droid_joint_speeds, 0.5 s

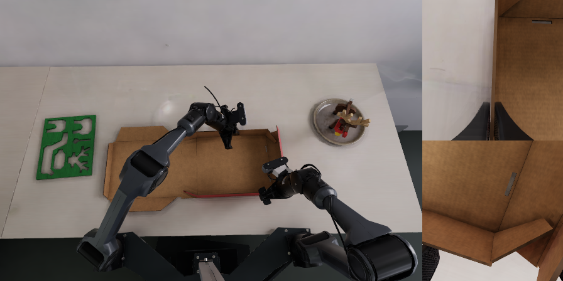R joints 7 78 -27 6 40 -9, 178 -238 50, 6 10 -99, 35 -93 -7, 100. L joints -38 146 -119 -34 52 68, 404 -114 37, 4 -54 -84, -100 -4 -2, 3. Camera 7 -11 956, 37 -1 -93, -2 -100 0

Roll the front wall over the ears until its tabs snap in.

[0.25, 0.03, -0.05, -0.13, 0.00, 0.34, 0.00, -0.01, -0.02, 0.03, 0.02, -0.03, -0.04, 1.00]
